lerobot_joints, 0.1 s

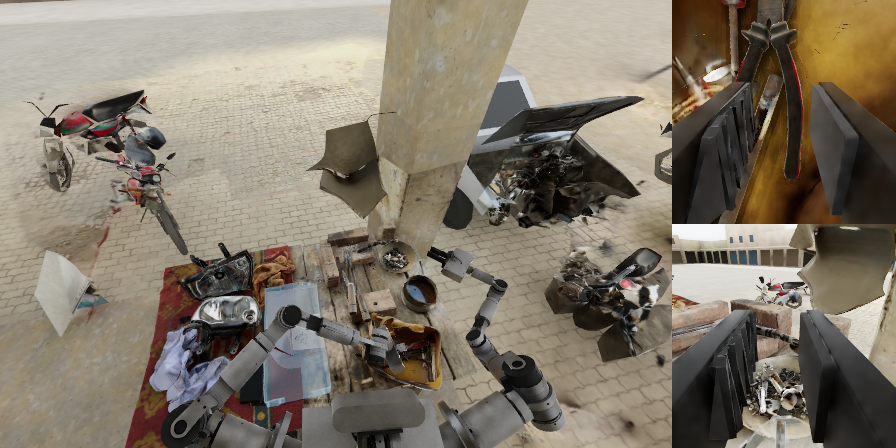R joints 136 -82 -5 -47 51 92 -99, 645 -408 195, 67 74 -5, 75 -67 0, 22. L joints -17 109 11 -66 -97 49 -32, 247 -170 69, 6 -31 -95, -98 -22 1, 29. Camera -122 73 1206, 70 -4 -72, -7 -100 -1
{"right_j1.pos": 135.8, "right_j2.pos": -81.7, "right_j3.pos": -5.4, "right_j4.pos": -46.9, "right_j5.pos": 51.1, "right_j6.pos": 92.2, "right_j7.pos": -99.0, "right_grip.pos": 31, "left_j1.pos": -16.7, "left_j2.pos": 109.5, "left_j3.pos": 10.7, "left_j4.pos": -66.3, "left_j5.pos": -96.9, "left_j6.pos": 49.3, "left_j7.pos": -32.3, "left_grip.pos": 40}

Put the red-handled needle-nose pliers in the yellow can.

{"right_j1.pos": 135.7, "right_j2.pos": -81.2, "right_j3.pos": -5.2, "right_j4.pos": -45.9, "right_j5.pos": 51.0, "right_j6.pos": 92.1, "right_j7.pos": -99.5, "right_grip.pos": 32, "left_j1.pos": -20.9, "left_j2.pos": 106.5, "left_j3.pos": 7.0, "left_j4.pos": -69.7, "left_j5.pos": -99.0, "left_j6.pos": 52.9, "left_j7.pos": -33.2, "left_grip.pos": 38}
